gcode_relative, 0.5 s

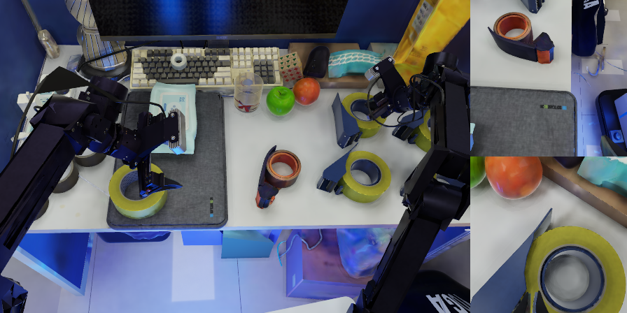R 500 -503 128, 57 28 -77, 45 -89 1, 0. L 354 -1 220, -7 -72 -69, -99 10 0, 87. Camera -14 -3 858, 49 -15 -86, -20 -98 6

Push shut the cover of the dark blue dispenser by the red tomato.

T1 G91 G1 X-0.7 Y5.9 Z-0.2 A-0.1 B0.5 C3.6 S0.0
T2 G91 G1 X0.0 Y0.0 Z0.0 A0.0 B0.0 C0.0 S87.8
